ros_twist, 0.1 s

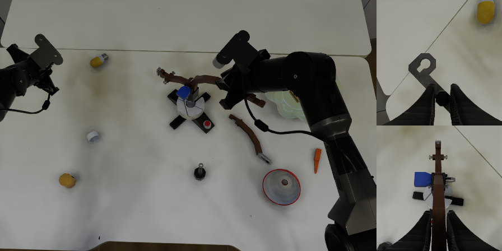R 457 -61 266, 33 53 -78, 85 -53 0, 12. L 540 401 135, 66 11 -74, -51 -66 -55, 12. Camera 106 -16 863, 38 3 -93, 9 -100 0

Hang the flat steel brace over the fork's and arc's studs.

right_twist: {linear: {x: 0.000, y: 0.000, z: 0.000}, angular: {x: 0.00, y: 0.00, z: 0.00}}
right_gripper: {position: 0.000}
left_twist: {linear: {x: -0.005, y: -0.032, z: 0.056}, angular: {x: 0.51, y: -0.20, z: -0.42}}
left_gripper: {position: 0.000}
